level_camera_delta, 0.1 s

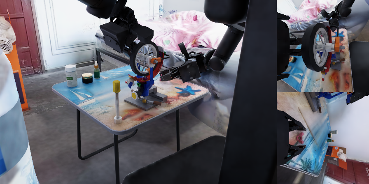R 121 439 1197, -93 37 2, 3 0 100, 55. L -31 262 1001, 17 83 53, -64 50 -58, 20. Camera 461, 0 40 92, 100 0 0

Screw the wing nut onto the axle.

R500500500500500500459 L500500500500500500480
